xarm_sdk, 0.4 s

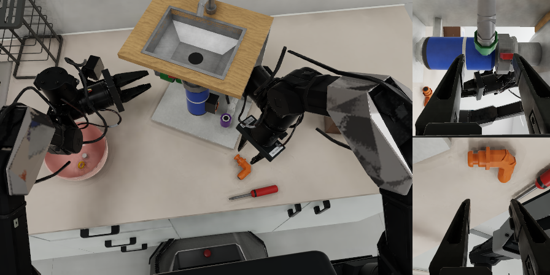R 307 -111 85, -10 30 -95, -82 -57 -9, 35. L 478 104 171, 30 -95 -3, 1 -3 100, 41. Camera 54 20 763, 41 -6 -91, -14 -99 0
right.set_servo_cartesian([306.7, -110.8, 84.8, -174.6, 17.6, -53.7])
right.set_gripper_position(286)
left.set_servo_cartesian([478.3, 104.5, 170.7, 91.6, -0.1, 17.3])
left.set_gripper_position(334)

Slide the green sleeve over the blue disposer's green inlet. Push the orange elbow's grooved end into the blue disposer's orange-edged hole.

right.set_servo_cartesian([291.8, -114.8, 66.6, -179.9, 19.7, -55.7])
right.set_gripper_position(280)
left.set_servo_cartesian([478.1, 104.2, 170.7, 91.6, -0.1, 17.3])
left.set_gripper_position(337)
